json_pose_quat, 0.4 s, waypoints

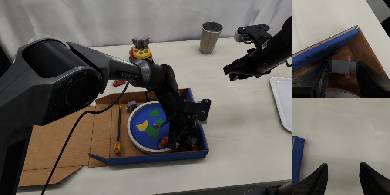R 318 -266 165, 41 5 -91, 13 -99 0, 41. L 178 -105 46, -39 -40 -83, -85 51 15, 36. Camera -49 37 548, 63 -4 -78, -9 -100 -2
{"right": {"position": [0.318, -0.266, 0.165], "rotation": [0.013, -0.976, -0.063, -0.209], "gripper": 0.041}, "left": {"position": [0.178, -0.105, 0.046], "rotation": [0.279, 0.488, -0.824, 0.076], "gripper": 0.036}}

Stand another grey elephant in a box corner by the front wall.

{"right": {"rotation": [0.013, -0.976, -0.064, -0.209], "gripper": 0.042}, "left": {"position": [0.182, -0.104, 0.041], "rotation": [0.274, 0.486, -0.826, 0.081], "gripper": 0.000}}
